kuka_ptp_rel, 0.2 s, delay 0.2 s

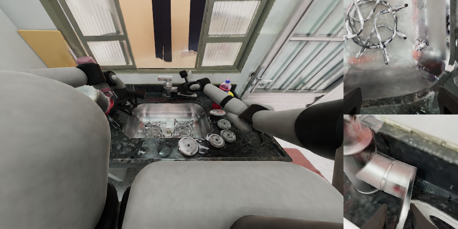R joints -42 13 -34 -74 39 35 -2, 714 -6 99, 71 46 -54, 53 -85 -1, 21. L joints -55 80 -52 -117 7 16 -75, 448 266 128, -3 -20 -98, -99 11 1, 67. Torso joints 699. Base. Camera 64 58 488, 69 -1 -72, 0 -100 1

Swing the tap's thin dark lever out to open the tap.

R: PTP_REL {A1 -0.14, A2 -0.14, A3 0.36, A4 1.52, A5 -0.80, A6 -0.72, A7 -0.97}
R: GRIP(19.9)
L: GRIP(67.9)
